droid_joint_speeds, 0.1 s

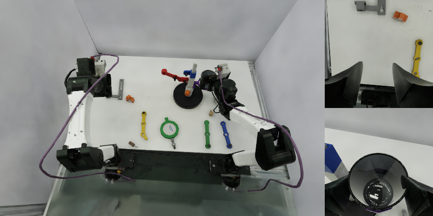R joints 19 80 43 29 3 1, 423 -177 212, 96 25 -14, 25 -97 -1, 82. L joints 9 70 79 -65 2 4, 267 348 251, 57 6 -82, 10 -100 0, 50. Camera -159 42 930, 47 3 -88, 6 -100 0

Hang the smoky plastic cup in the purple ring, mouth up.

[0.00, 0.09, -0.14, 0.28, 0.00, 0.00, 0.17, 0.00, 0.00, 0.00, 0.00, 0.00, 0.00, 0.47]
